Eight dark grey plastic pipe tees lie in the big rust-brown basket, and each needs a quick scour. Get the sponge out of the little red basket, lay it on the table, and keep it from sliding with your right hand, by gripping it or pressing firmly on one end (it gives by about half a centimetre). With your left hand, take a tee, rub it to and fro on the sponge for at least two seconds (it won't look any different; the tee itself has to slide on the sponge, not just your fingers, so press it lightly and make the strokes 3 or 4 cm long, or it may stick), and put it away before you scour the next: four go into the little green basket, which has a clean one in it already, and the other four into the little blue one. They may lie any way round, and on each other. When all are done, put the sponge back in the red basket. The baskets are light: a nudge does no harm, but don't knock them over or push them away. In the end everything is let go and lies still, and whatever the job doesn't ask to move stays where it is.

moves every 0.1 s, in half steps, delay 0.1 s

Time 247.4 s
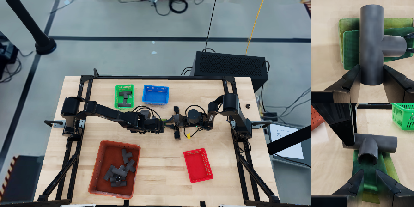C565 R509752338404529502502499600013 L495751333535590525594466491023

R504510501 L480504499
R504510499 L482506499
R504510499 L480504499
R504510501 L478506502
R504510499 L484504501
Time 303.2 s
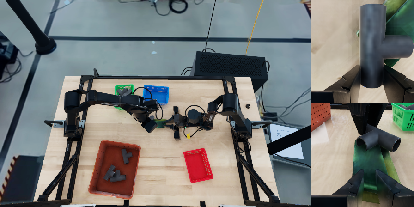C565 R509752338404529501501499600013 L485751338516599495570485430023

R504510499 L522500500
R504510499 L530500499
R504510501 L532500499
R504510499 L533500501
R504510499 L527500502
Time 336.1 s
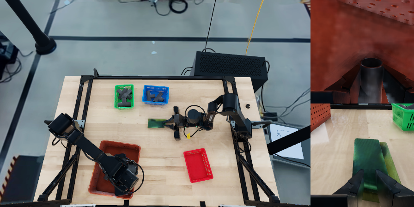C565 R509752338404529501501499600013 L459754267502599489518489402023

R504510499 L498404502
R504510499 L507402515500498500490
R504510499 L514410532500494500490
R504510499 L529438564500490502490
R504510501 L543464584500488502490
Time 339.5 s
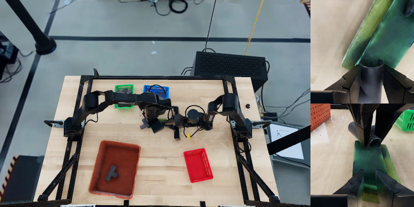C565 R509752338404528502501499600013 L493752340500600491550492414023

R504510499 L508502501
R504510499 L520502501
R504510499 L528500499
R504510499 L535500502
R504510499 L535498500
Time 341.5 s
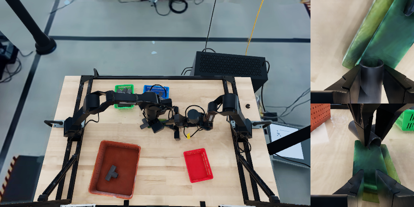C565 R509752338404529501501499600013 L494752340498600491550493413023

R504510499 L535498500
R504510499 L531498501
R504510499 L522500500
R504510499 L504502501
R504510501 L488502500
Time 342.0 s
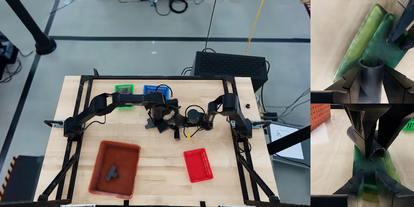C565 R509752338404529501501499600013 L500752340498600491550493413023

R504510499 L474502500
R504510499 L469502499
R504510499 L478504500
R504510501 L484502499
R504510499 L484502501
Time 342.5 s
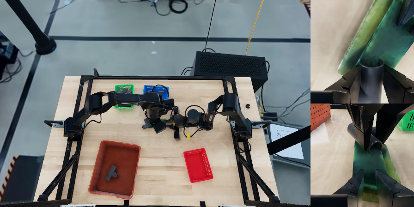C565 R509752338404529501501499600013 L496752340498600491550493414023

R504510499 L482502499
R504510499 L486502500
R504510501 L490502502
R504512499 L492502499
R504510499 L490500500
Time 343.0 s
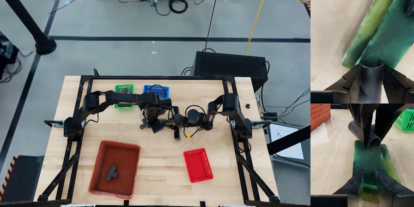C565 R509752338404529501501499600013 L493752340498600491550493414023

R504510499 L488502500
R504510499 L490502500
R504510499 L492502501
R504510501 L496502499
R504510501 L498502500
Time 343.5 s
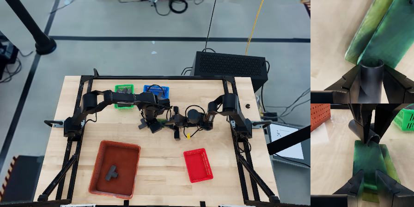C565 R509752338404529501501499600013 L491752339498600491550493414023

R504510499
R504510499 L500500500
R504510499
R504510499
R504510501
R504510499
R504510499
R504510499
R504510499
R504510499
R504510499
R504510499
R504510499
R504510499
R504510499 L499484506500496498490
R504510499 L498466514500490498490
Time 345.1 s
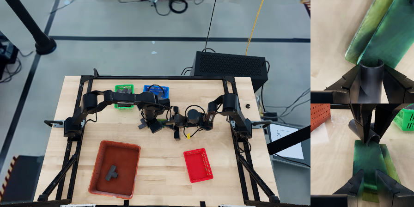C565 R509752338404529501501499600013 L491752340498600491550493414023

R504510499 L502446536499476496490
R504510499 L503434554499464494490
R504510499 L503426577499450492490
R504510499 L505424590500440490490
R504512499 L507434600500436490490
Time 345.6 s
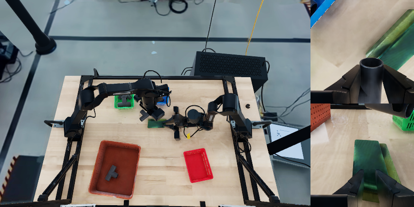C565 R509752338404529501501499600013 L492738352504600492572491431023

R504510499 L506446605498436488490
R506512501 L507468610500440486490
R504510501 L507484614500440486490
R504510499 L508508596500450490490
R504510499 L508524580499460492490
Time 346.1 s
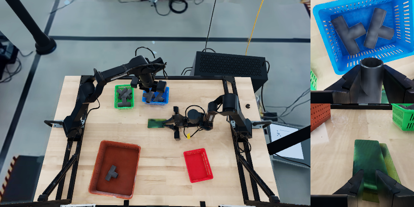C565 R509752338404529501501499600013 L493729379517598498596482478023

R504510499 L506548550498476498490
R504512499 L503562528496486503490
R504510499 L500566512499494504490
R504510499 L503560504498500502490
R504510499 L500542502
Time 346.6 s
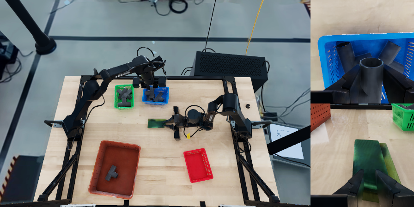C565 R509752338404529501501499600013 L494742388518598499598482493023

R504510499 L500528500
R504512499 L500514500500500500514
R504512499 L500504500500498500514
R504510501 L502502500500500500512
R506512499
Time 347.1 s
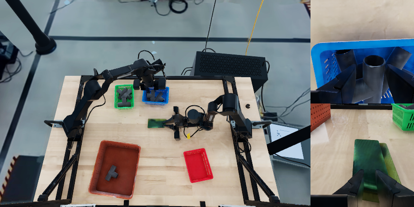C565 R509752338404529501501499600013 L494747389517598499598483493034

R504512499
R504510499
R504510499
R504510501
R504512501
R504510499
R504510499
R504510499
R504510499
R504510501 L500480498
R504510499 L499462496502502502500
R504510499 L498446490506514501500
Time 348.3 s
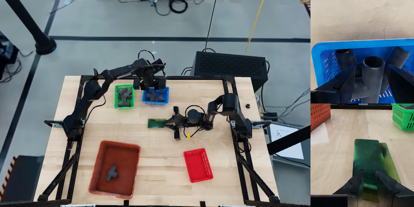C565 R509752338404529501501499600013 L494745389517599499598483493035

R504510499 L499442482513524502500
R504510501 L499446472519538505506
R504512499 L498450464526546508506
R504510499 L499456458528552507507
R506512499 L499458458528554507505
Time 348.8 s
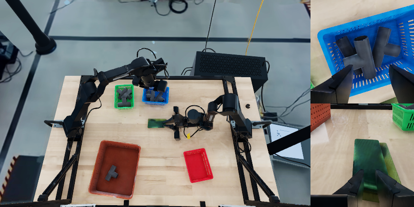C565 R509752338404529501501499600013 L494732382515598508592489463040

R504510499 L498464466523546506505
R504512499 L500470474519538505500
R504510499 L500486486511520504500
R504510499 L499496494504508501500
R504510501
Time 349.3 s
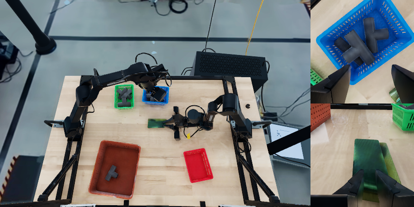C565 R509752338404529501501499600013 L495725375516597518576500435045

R504510499
R504510499
R504510499
R504510499
R504510499
R504510501
R504512501 L491502481498516502500
R504510499 L485502460499532504500
R504510499 L475502437499550506500
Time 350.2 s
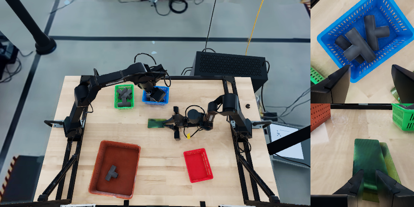C565 R509752338404529501501499600013 L493725373516597517572500431045

R504510501 L469502426499560506500
R504510499 L466504421497568507500
R504510499 L466504419497568507500
R504510501 L466504417497568507500
R504510499 L465502415497570505500
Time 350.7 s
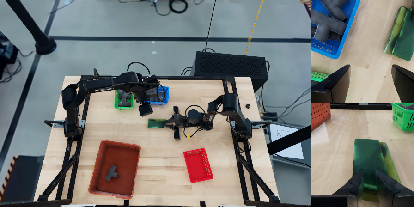C565 R509752338404529501501499600013 L485725355518598505527500404045

R504510499 L466504417497570505500
R504512501 L464504417497570507500
R504510501 L464504417497568507500
R504512499 L464502417497568507500
R504510499 L464504417497568507500
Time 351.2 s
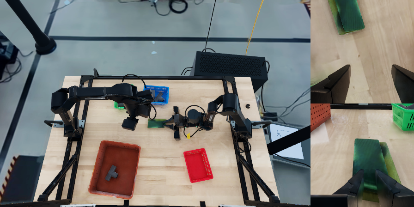C565 R509752338404529501501499600013 L476725334512599491468496405045

R504510499 L464502419497568507500
R504510499 L464502417497570505500
R504510499 L464502417497570505500
R504510499 L464504417497570507500
R504510499 L464502417497568507500
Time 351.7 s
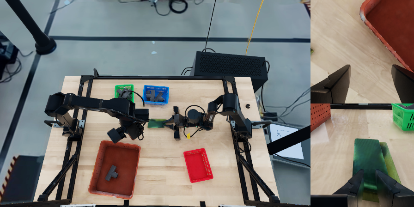C565 R509752338404529501501499600013 L467726313499599484420490440045

R504510499 L462502417497568505500
R504510499 L464502417497568505500
R504512501 L464502419497568505500
R504510499 L464502419497570507500
R504510499 L464502421497568505500
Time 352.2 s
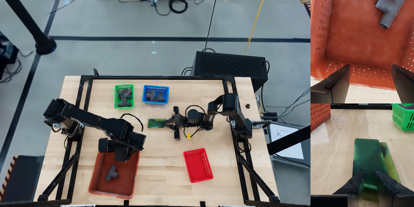C565 R509752338404529501501499600013 L457726292485598485401485495045

R504510499 L464502421497566505500
R504510501 L469502434497556505500
R504510501 L474500446497546505500
R504510499 L487500472498524502500
R504510499 L496500490500508500500
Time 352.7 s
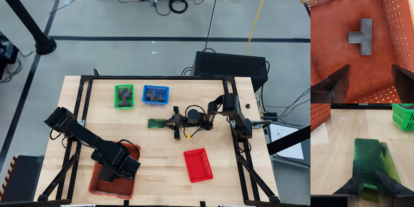C565 R509752338404529501501499600013 L449726277476597491411481542045

R504510499
R504510499
R504510501
R504510499
R504510499
R504510499
R504510501
R504512499
R504510499
R504510499 L498524502499498496500
R504510499 L495548505499498492500
R504510499 L491572510500498488500
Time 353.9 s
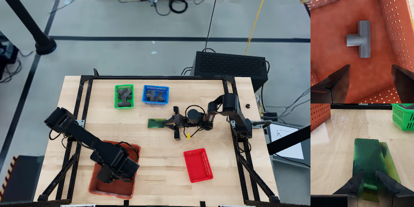C565 R509752338404529501501499600013 L449729277477597491411482543045

R504510499 L490580510500498486500
R504510501 L491580506500498490500
R504510499 L490574504499498492500
R504510499 L492562499
R504510499 L494552499
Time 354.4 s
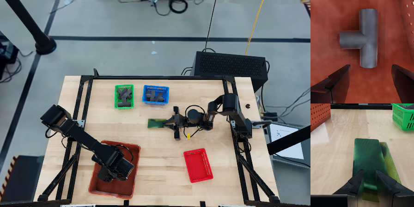C565 R509752338404529501501499600013 L446748278485598491410491542045

R504510499 L497538496
R504510499 L495530497
R504510499 L497516496500500500460
R504510499 L498508500500500500460
R504512499 L500502500500500500467
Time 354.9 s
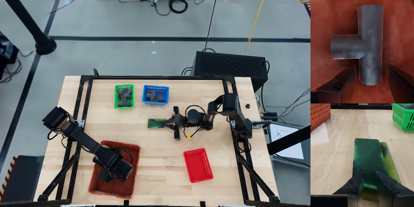C565 R509752338404529501501499600013 L445755278486599490410491542028

R504510499 L500502500500500500478
R504510499 L500502500500500500478
R504510499 L498502500500500500478
R504510499
R504510499
R504510499
R504510499
R504510499 L503482506
R504510499 L506464511502498502490
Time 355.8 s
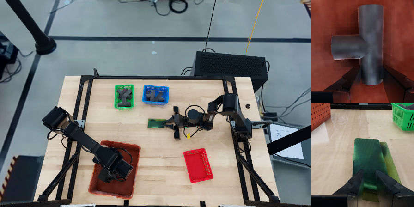C565 R509752338404529501501499600013 L445755278487599490410492542023

R504510499 L517438528500494500490
R504510499 L525424542500492498490
R504512501 L536410557500490498490
R504510499 L539406564502488498490
R504510501 L545412572502486498490
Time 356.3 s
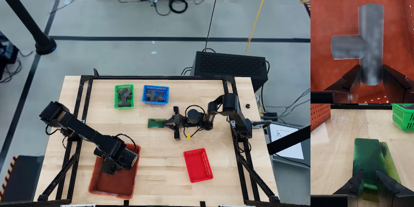C565 R509752338404529501501499600013 L451738287487599490407492536023

R504512499 L547420575500484500490
R504510501 L553440584500484498490
R504510499 L558460592500482498490
R504510501 L560486593502482500490
R504510499 L563502595502482500490
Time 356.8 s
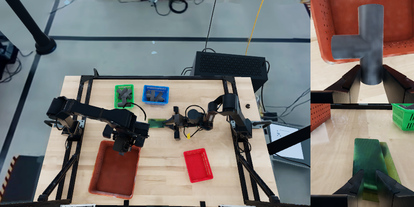C565 R509752338404529501501499600013 L465723307490599488403493522023

R504510499 L559520585500484498490
R504510499 L554530578500486498490
R504510501 L548542569500490498490
R504510499 L546548565500492498490
R504510499 L543552564500492500490
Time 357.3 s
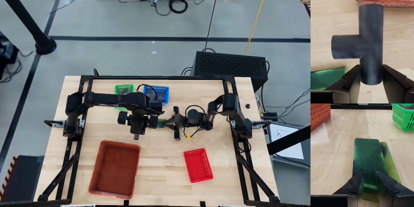C565 R509752338404529501501499600013 L478730327492599487401493509023

R504510499 L543550564502492500490
R504510501 L543550562502492498490
R504512499 L540550558500492498490
R504510499 L532546545500494500490
R504510499 L524542532
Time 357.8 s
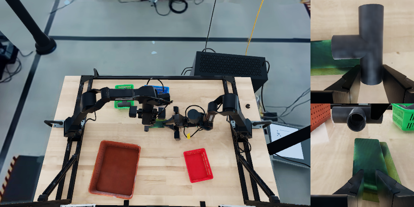C565 R509752338404529501501499600013 L488744342494599487400494502023

R504510499 L513534514
R504512499 L505526507
R504510501 L502514502
R504510499 L500506502
R504510499
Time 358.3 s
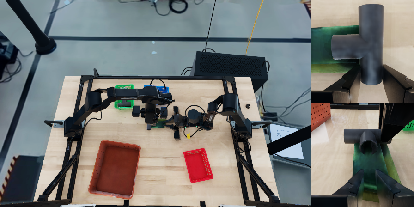C565 R509752338404529501501499600013 L490750345493599487400493502023

R504510499
R504510499
R504510499
R504510499
R504510499
R504510499
R504510501
R504510501 L488504500
R504510499 L474510500
R504510499 L472510501
R504510499 L476504500
R504512499 L494502499
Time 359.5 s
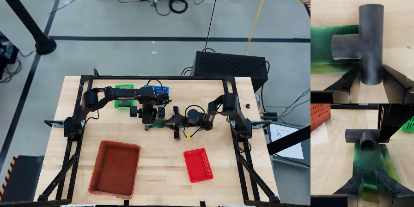C565 R509752338404529501501499600013 L487751345494599487400495502023

R504510501 L510500498
R504510499 L524498500
R504510499 L533498501
R504510499 L535500500
R504510501 L536498500
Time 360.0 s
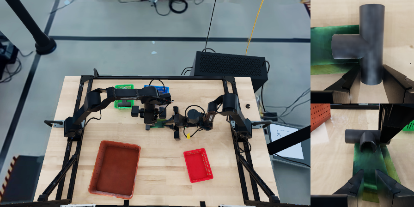C565 R509752338404529501501499600013 L490751345492599487400493502023

R504510499 L530498499
R504510499 L524498498
R504510499 L506500499
R504510501 L490500500
R504510499 L476502500
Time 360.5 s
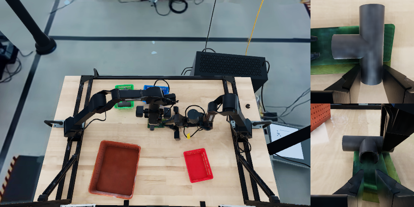C565 R509752338404529501501499600013 L495751345493599487400494502023

R504510499 L470500501
R504510499 L467502499
R504510501 L467502499
R504510499 L472502501
R504510501 L476502500
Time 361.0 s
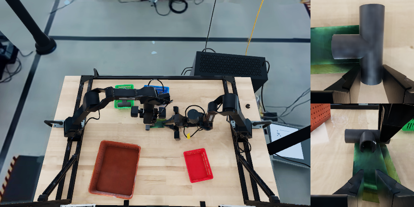C565 R509752338404529501501499600013 L488751345494599487400494502023

R504510499 L496500499
R504510501 L512500498
R504510499 L526498500
R504510501 L533498501
R504510499 L535498502
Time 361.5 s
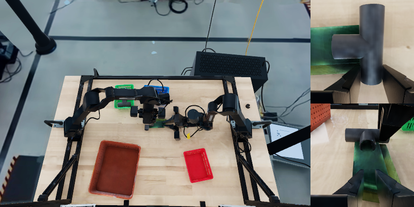C565 R509752338404529501501499600013 L488751345492599487400493502023

R504510499 L535500500
R504510499 L530500499
R504510499 L524498498
R504510499 L506500499
R504510499 L490502500
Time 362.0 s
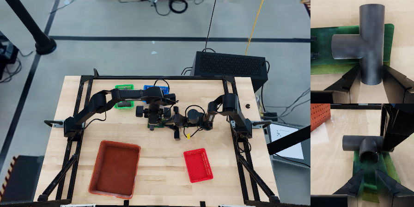C565 R509752338404529501501499600013 L495751345493599487400493502023

R504510499 L476502500
R504510501 L471500499
R504510499 L480500499
R504510501 L484502501
R504512501 L484502501
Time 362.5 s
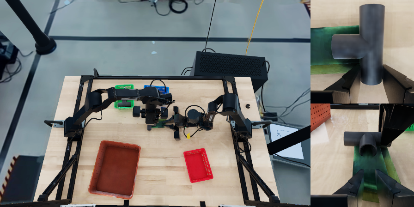C565 R509752338404529501501499600013 L491751345494599487400494502023

R504510501 L482502501
R504510499 L486502500
R504510499 L490500500
R504510499 L491500497
R504510499 L490500500
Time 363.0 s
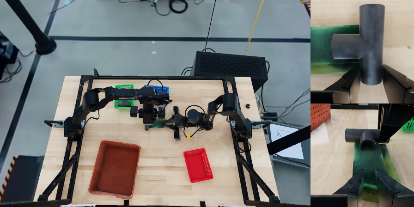C565 R509752338404529501501499600013 L487751345494599487400494502023

R504510499 L488500500
R504510499 L492500499
R504510499 L496500501
R504510499
R504510501 L500500500
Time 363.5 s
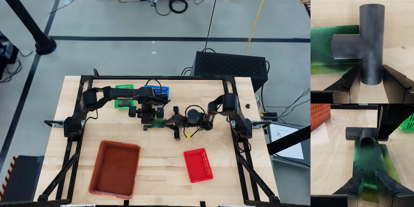C565 R509752338404529501501499600013 L485751345494599487400494502023

R504510501
R504510499
R504510499
R504510499
R504510501
R504510499
R504510499
R504510501
R504510501
R504510499
R504510499
R504510499
R504512499
R504510501
R506510499
R506512499 L503484506502500498490
R504512499 L506468509
R504510499 L513448528507502491490
R504510501 L520434543509502484490
R504510499 L525428565512502478490
R504510499 L533426576514504473490
